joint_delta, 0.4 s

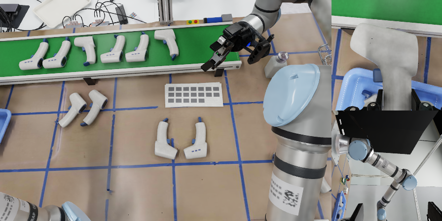R joints 84 -37 46 1 -48 78, 546 -114 318, -65 75 14, 2 -16 99, 88. L joints -39 -119 -87 -57 83 44, 566 807 138, 17 1 -98, 11 -99 0, 40. Camera 178 -13 815, 40 4 -91, -3 -100 -5

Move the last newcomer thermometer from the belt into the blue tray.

L554621233644496549460
